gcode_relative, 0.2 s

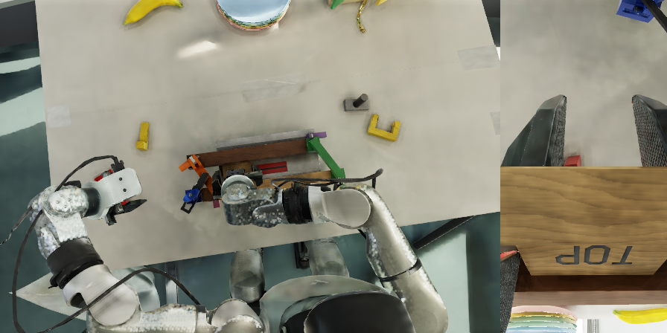R 289 119 85, 51 2 -86, -6 100 -1, 72. L 250 314 163, 15 -48 -87, -96 -29 0, 31. Camera 176 101 833, 16 -2 -99, -10 -99 0

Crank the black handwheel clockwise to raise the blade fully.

T1 G91 G1 X-18.1 Y-8.1 Z25.7 A3.0 B0.8 C0.5 S72.0
T2 G91 G1 X0.0 Y0.0 Z0.0 A0.0 B0.0 C0.0 S31.7
